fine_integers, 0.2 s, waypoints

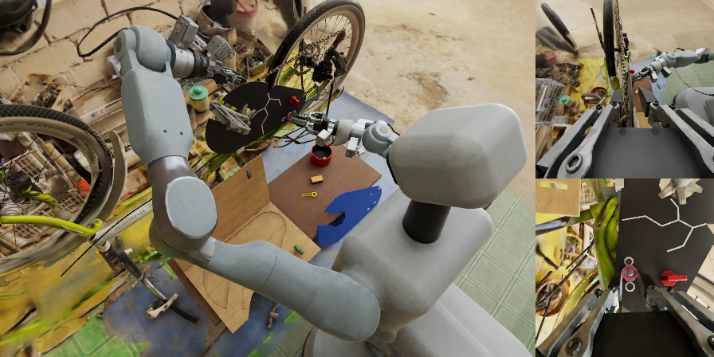R 543 -197 544, 88 48 0, 0 0 100, 27. L 569 -7 814, -2 -76 -65, -100 2 0, 26. Camera -18 423 1436, 41 -36 -84, -67 -74 0
54328,-19690,54408,9328,15651,15693,2660,56875,-723,81361,16817,-17206,7764,2644

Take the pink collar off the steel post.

53646,-19668,54407,9325,15656,15689,42,56863,-728,81353,16816,-17201,7771,2598
